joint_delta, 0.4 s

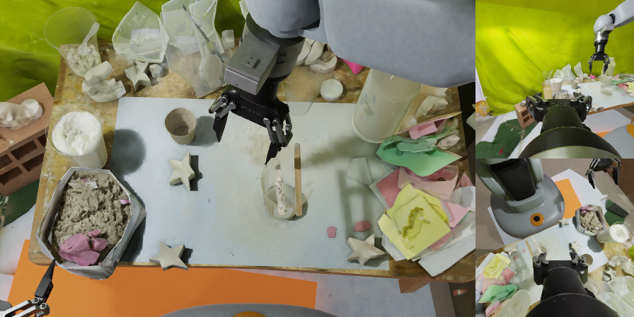R joints 38 73 -92 78 32 16 -68, 450 0 141, -26 15 -95, 46 89 1, 77. L joints 122 -81 -65 -124 -26 -2 37, 304 320 135, 93 -26 -25, -27 -96 0, 102. Camera 101 16 961, 38 -1 -93, -2 -100 0

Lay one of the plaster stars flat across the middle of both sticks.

R473499519511541339546501
